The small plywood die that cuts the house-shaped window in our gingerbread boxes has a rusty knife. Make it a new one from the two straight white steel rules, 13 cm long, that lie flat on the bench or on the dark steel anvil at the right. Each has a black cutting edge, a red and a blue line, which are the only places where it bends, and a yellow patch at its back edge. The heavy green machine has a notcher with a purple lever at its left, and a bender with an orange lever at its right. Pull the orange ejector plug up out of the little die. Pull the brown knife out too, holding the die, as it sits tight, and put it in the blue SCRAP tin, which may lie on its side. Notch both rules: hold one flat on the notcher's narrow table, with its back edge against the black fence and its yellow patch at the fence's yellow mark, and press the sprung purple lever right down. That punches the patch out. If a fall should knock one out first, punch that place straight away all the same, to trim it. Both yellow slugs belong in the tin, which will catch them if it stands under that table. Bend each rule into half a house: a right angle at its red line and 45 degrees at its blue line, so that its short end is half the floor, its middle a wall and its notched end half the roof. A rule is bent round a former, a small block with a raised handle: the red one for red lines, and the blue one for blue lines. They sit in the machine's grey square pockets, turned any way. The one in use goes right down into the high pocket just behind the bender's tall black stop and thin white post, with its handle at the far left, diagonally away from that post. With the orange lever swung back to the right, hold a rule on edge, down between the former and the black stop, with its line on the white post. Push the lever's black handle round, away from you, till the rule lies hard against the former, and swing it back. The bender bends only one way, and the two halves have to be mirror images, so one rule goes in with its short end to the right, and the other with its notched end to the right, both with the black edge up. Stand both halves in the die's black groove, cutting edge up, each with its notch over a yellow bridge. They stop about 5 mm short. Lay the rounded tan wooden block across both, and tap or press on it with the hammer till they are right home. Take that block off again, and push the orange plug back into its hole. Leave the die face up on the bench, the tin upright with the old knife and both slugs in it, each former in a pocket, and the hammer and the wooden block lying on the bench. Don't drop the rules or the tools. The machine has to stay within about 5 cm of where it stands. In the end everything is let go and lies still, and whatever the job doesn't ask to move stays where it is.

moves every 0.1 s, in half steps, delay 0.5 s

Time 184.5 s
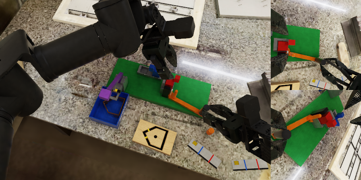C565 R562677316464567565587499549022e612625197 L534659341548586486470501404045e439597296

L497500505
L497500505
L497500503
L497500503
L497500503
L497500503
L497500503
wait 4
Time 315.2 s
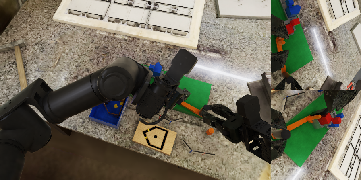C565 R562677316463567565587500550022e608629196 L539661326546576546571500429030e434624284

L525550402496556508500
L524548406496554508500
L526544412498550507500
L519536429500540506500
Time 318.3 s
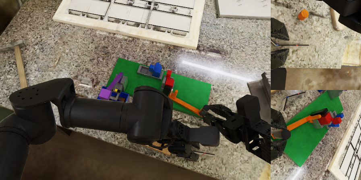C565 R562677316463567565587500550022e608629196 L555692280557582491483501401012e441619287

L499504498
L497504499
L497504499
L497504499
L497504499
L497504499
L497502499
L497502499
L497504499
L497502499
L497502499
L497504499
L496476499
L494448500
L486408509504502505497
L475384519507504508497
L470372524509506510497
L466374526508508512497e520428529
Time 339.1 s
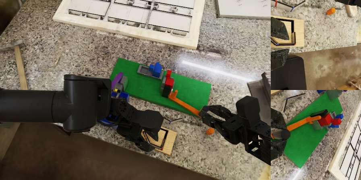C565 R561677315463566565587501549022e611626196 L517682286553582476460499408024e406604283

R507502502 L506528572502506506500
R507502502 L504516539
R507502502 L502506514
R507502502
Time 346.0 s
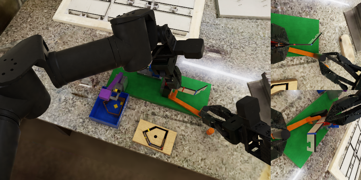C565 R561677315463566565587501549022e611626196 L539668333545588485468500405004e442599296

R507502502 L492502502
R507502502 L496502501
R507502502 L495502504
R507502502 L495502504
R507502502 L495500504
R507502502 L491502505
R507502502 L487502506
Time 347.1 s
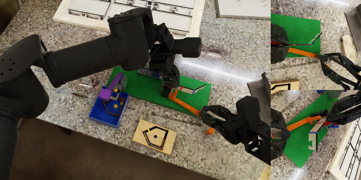C565 R561677315463566565587501549022e611626196 L537668334545588485468500405004e441599296

R507502502 L487508504
R507502502 L492504502
R507502502
R507502502
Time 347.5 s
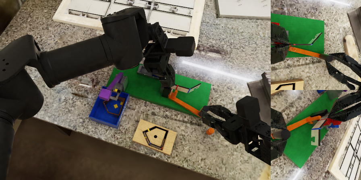C565 R561677315463566565587501549022e611626196 L533669336545588485468500405004e438599295

R507502502
R507502502
R507502502
R507502502
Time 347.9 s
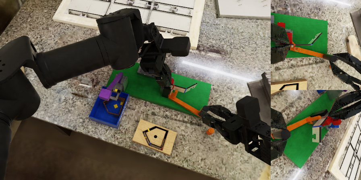C565 R561677315463566565587501549022e611626197 L530670336545588485468500405004e436599295

R507502502
R507502502
R507502502
R507502502
R507502502
R523502526
R538504553499500496490
R542504577
R536502585
R523502589
R514504594
R499504595
R490504592
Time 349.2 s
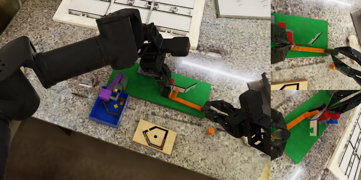C565 R566677324462567565587500550022e610626203 L530670336545588485468500405004e436599295

R476504588
R467504585
R453504576
R445504570
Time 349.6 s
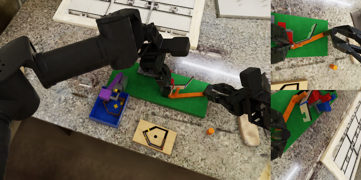C565 R568677339462566565587500550022e606625217 L530670336545588485468500405004e436599295

R441504557
R440506547
R455506529
R470506518
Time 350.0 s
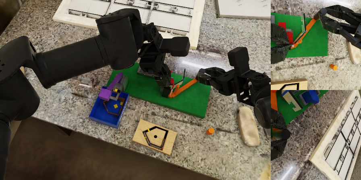C565 R562677356463566565587500550022e597624232 L530670336545588485468500405004e436599295

R482506510
R484506509
R485506507
R485506507
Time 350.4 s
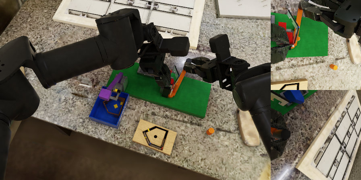C565 R551677366463567565587500550022e587622243 L530670336545588485468500405004e436599295

R493506504
R499506503e503492503
R503506501e505494503
R504506501
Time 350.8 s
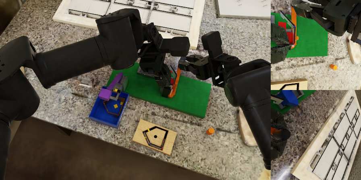C565 R546677368463567565587500550022e583621246 L530670336545588485468500405004e436599295

R503506501
R503506501
R503506501
R503506501
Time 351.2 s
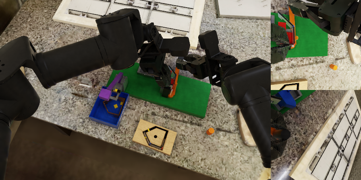C565 R544677369463567565587501550022e582620247 L530670336545588485468500405004e436599295

R503506501
R503506501
R503506501
R503506501
R503506501
R534506487
R563506473
R591506445
R599506424
R586506403
R572504390
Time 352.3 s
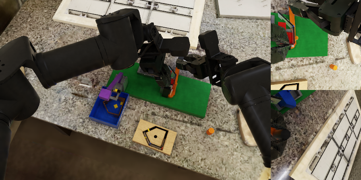C565 R545677369463567565587500550022e584620246 L530670336545588485468500405004e436599295

R548504381 L500478500
R529504377 L500456500
R503504375 L499434498
R485504377 L499426498
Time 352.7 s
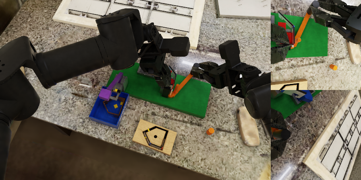C565 R561677358463567565587499550022e596622234 L530670336545588485468500405004e436599295

R473504399 L503438484
R468504420 L507452468499500498497
R484504457 L512464435497498499497
R497504484 L515466411497494499497
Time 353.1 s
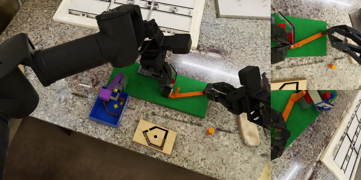C565 R568677335464567565587500549022e608624214 L530666336544589486468500405004e435597296

R508502499499502498523 L522466386499496498497e492524494
R509502501499502498523 L522470375499496498497e504536494
R508500504502502499521 L527488384497496499497
R509492510504502499509 L530506398497496499497
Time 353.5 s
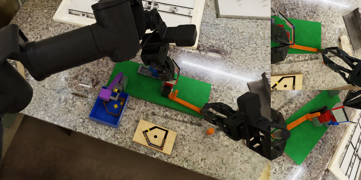C565 R562677317463567565587500550022e613624199 L531655333545588486470500405004e434593296

R516474499 L528536419497494499497
R522454491 L530556429497496499497
R528444489 L533590445496496499497
R528446489 L536610455496494499497
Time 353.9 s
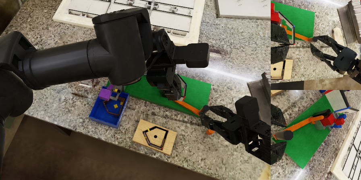C565 R562679315463568563587501550038e613623197 L534650313545588490476501403004e433597295

R522464497 L531620460494494502497
R517480507 L531616458494494502497e519556467
R511490509 L520596470496496501497e507536477
R511490509 L508578479
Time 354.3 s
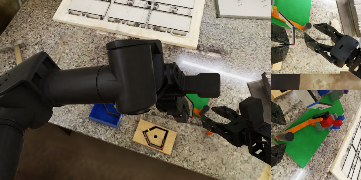C565 R562675312462568563587502550044e614622195 L540658300547588493481502402004e440609292

R535488499514508504500 L501554489
R558488490526516508500 L499542490
R572504470524518509500 L498528492
R562512459520516510500 L496524493
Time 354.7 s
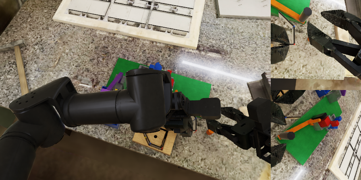C565 R564671310463568563587501550044e617618192 L547679295547588495486502401004e444621286

R560512445507520502493 L496514495
R555516431492522494493 L496508495
R545504426482520489494 L498502494e497488509
R542502421475520487500e515424468 L499502496e495486510
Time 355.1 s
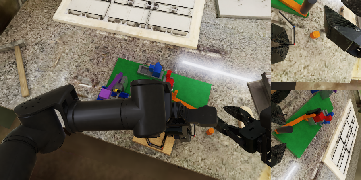C565 R570667309463557573589500545044e618615183 L548689293547588494486501401004e444625283

R531500433473514488500e506452481 L494502500
R524500450474510490500 L496502499
R518490484487506494500 L496502495
R511484507 L496502495
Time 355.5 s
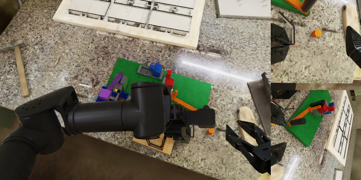C565 R580669298473555579595502531038e620605170 L548692293547588494486501401004e444625283

R508488510 L496502495
R508490510 L496502495
R508490510 L496502495
R508488510 L497502497
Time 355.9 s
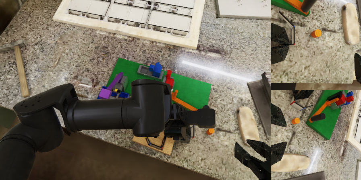C565 R585672285484571568598502521037e621596166 L548692293547588494486501401004e443624284

R508488510 L497500497
R508488510
R509490510
R509490510
R507494508
R504494507
R504494507
R504492507
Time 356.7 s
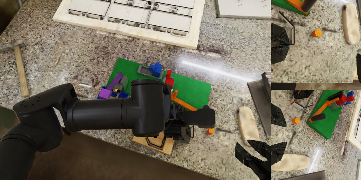C565 R586671285484572568598501521037e622595166 L548692293547588494486501401004e443624284

R504492507
R504492507
R505492509
R505492509
R504494507
R504496505
R504496505
R504496505
R504496505
R504496505
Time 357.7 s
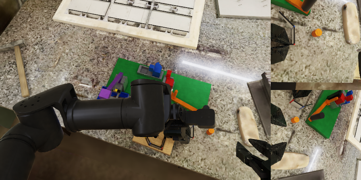C565 R586670285485571568598500521037e622595166 L548692293547588494486500401004e443624284

R503496503
R503498503
hold
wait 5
L500500500500500500521
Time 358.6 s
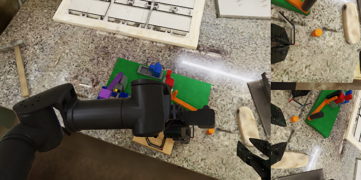C565 R587670286485571569598500521037e622595166 L548692293547588494486500401004e443624284

L500500500500500500521
L501500502500500500518
L501500502500500500508
hold
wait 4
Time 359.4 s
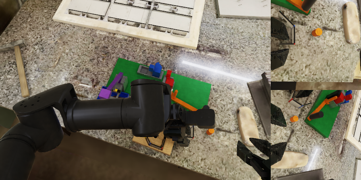C565 R587670286485571569598500521037e622595167 L548692292547588493486500401022e443624284

hold
L500474500
L500448500
L493440498501498496500
L482452495
R478508505500506500500 L453472490501496496500
R458516512497512499500 L437478487501494496500
R454524507496514499500 L429482481501494496500e422500487
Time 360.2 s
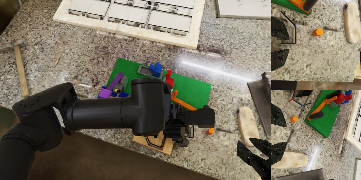C565 R587670286485571569598500521037e622595167 L547690292546589493486499401024e443623284

R463518508494508496500 L460486488e451490497
R437538501490508495500e447710479 L459486497501496496500
R412550501489512499500e416824435 L446480488500494494500
R410554506490526501500e387878417 L428480486501492496500
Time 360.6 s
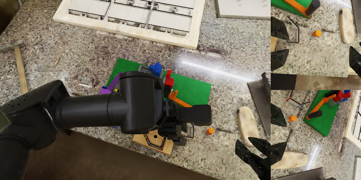C565 R584671287488571570599501516037e623592171 L541681291548587494488500401024e437623285

R399558512488534502500e355902429 L431480481501494496500e419480476
R379564516489538504500e322920438 L430480485501494496500e413468478
R375564516488540508500e301920432 L427480490503494495500
R375562511489540510500e283910421 L431480487503494495500
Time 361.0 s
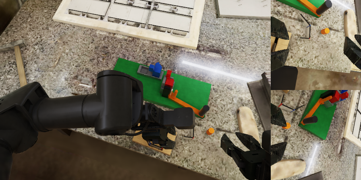C565 R576672291493571570599499511037e628576193 L531678288551586496491500400024e425622282

R402552503489536512500e290874398 L429482483501494496500
R433542494490534514500e303828379 L429482483501494496500
R468536487491532511500e321776371 L425482484501494496500
R503534482491530511500e343720372 L426484486501494496500
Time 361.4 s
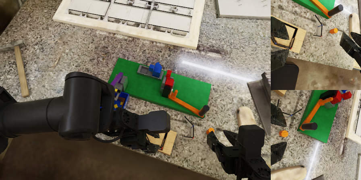C565 R568676295501572569600495504037e626589202 L517674285554584498496500400024e408618277

R534536474490530508500e372660384 L423486496499494498500
R551540469487528506500e411598407 L422490500499494498500
R534534470489518506500e455542447 L425492514501492497500
R508512487497506503500 L424496518499492498500
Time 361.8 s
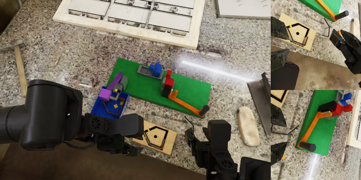C565 R551679298503573569600496500037e617614205 L503670282557582501500501400024e391609267

R503502497 L425500529499492498500
L426504539499492498500
L435506546499492498500
L441506551499492498500
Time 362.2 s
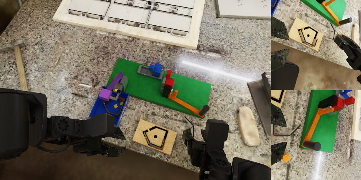C565 R553682297508575565599499489037e601637193 L489667282561579504505501400024e377590255

L444504554499492498500
L442504555499492498500
L445502556501492496500
L445502556501494496500
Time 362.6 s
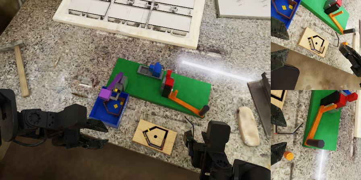C565 R553683296508576565599500487037e599638191 L476665289563577507509501400024e373571246

L443502557501494497500
L444502560501492497500
L447502557501492496500
L449502557501492496500
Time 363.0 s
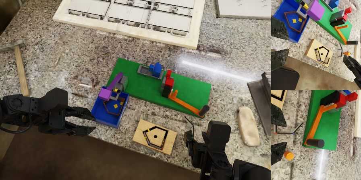C565 R553683296508576565599500487037e599638191 L465666299565576509514501401024e373567244

L448502555501494496500
L449500557501494496500
L454502553501492496500
L459502549501494496500
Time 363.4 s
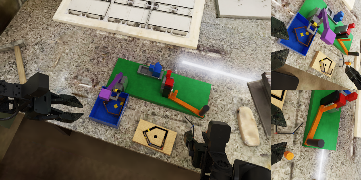C565 R554683296509576565599500487037e599638191 L454666310566574512518501402024e372567244

L477502526
L493500511
hold
hold
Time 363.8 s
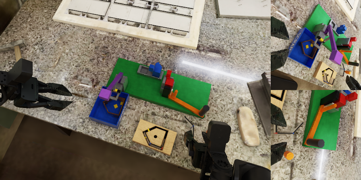C565 R554683296509576565599500487037e600638191 L443666323568571516523500403024e372571245

hold
hold
hold
R502518512500500500492
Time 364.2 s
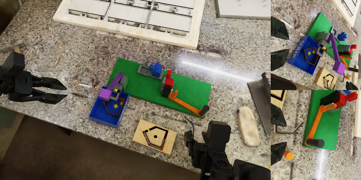C565 R554683296509576565599500487037e600638191 L440666326569571517524500403024e372573246

R504536524500500500492
R502544518498500501493e513488521
R497542509e523482520
R503526503
R502510499
R501500502502500499472
R498500501500500500472
R497502497500500500480
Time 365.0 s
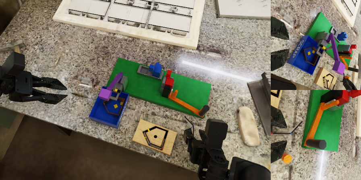C565 R554690299508576565599501486029e600637192 L440666326569571517524500403024e372573246

R497502497
R497502497
R497502497
R497502499
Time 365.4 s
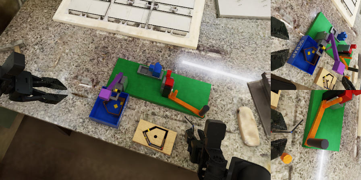C565 R555692300509575565599500487012e602636194 L440666326569571517524500403024e372573246

R497502499
R497502499
R497502499
R497502499
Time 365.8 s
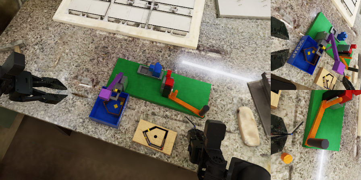C565 R555691299509575565599500486004e602636194 L440666326569571517524500403024e372573246

R497502499
R497502499
R497502499
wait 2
R497476499
R496452499
R494444506502492499498e532468527
R495450510504484499498e543456528
R492454507503466497498
R485452505504454499498
R482450508503450497498
R477450512503450497498
R468458519506450498498e529444539
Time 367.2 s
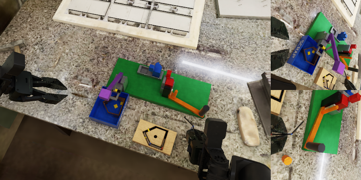C565 R552685298505577564600501491004e605633196 L440666326569571517524500403024e372573246

R469470521506448498498e524448541
R470480518503448497498
R468480523506450498497
R457484522504448501498
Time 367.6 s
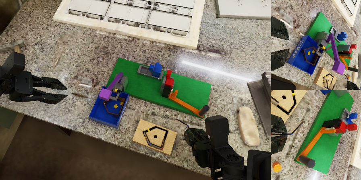C565 R545679297483577562597502525004e613623200 L440666326569571517524500403024e372573246

R452488520502448499497
R452490522504448499498e493468561
R451488524504448501497e491466562
R469494521504460499498
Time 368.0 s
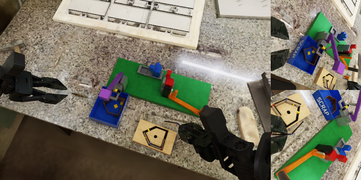C565 R537675298460576551580502559004e616615208 L440666326569571517524500403024e372573246

R477494520504470499498
R483510512502484499498
R489520512
R493514504
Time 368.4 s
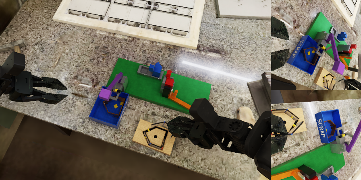C565 R527675300443575532552503586004e615611218 L440666326569571517524500403024e372573246

R497502503
R497494505
R497494505
R497494505
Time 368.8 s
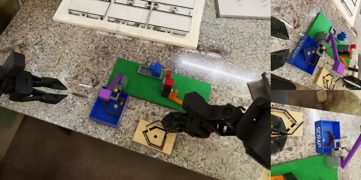C565 R523676303438576522536502593004e613609225 L440666326569571517524500403024e372573246

R497494505
R497494505
R499494504
R499496504
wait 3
R504514501
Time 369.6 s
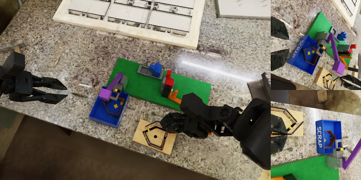C565 R522678303438576522536502593004e612610225 L440666326569571517524500403024e372573246

R507530502502502499498
R506542492
R499542485
R498526488
R499512492
hold
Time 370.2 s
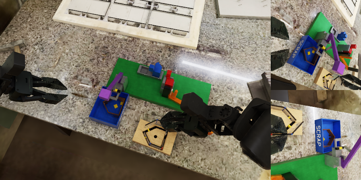C565 R522679304438575524536500593004e612610225 L440666326569571517524500403024e372573246

hold
hold
R501504497
R501508497
